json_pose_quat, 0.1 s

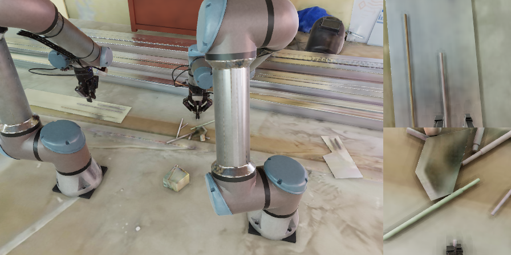R 438 4 13, 0 0 -100, -18 98 0, 3. L 410 498 49, -1 -1 -100, 99 -16 0, 24. Camera -533 -204 795, 74 18 -65, 23 -97 0
{"right": {"position": [0.438, 0.004, 0.013], "rotation": [0.000, 0.091, -0.996, 0.001], "gripper": 0.003}, "left": {"position": [0.410, 0.498, 0.049], "rotation": [0.000, 0.761, 0.648, -0.004], "gripper": 0.024}}

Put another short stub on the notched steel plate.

{"right": {"gripper": 0.000}, "left": {"position": [0.414, 0.485, 0.059], "rotation": [0.000, 0.781, 0.625, -0.003]}}
